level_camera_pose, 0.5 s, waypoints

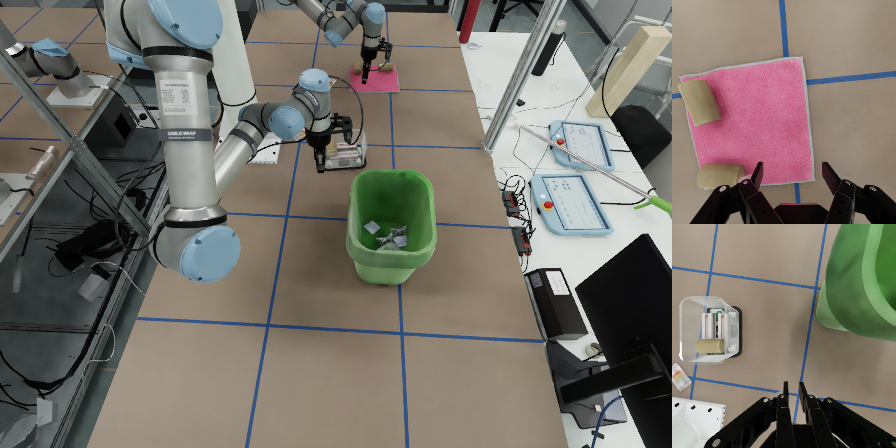R -57 816 786, 0 100 0, 9 0 -100, 20. L 131 969 1517, -8 100 5, -15 3 -99, 87. Camera 1021, -1 82 57, 100 1 0
R486704446500600500509500400020 L533742629492600505485503401087

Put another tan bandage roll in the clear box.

L527739664490599502480500402087
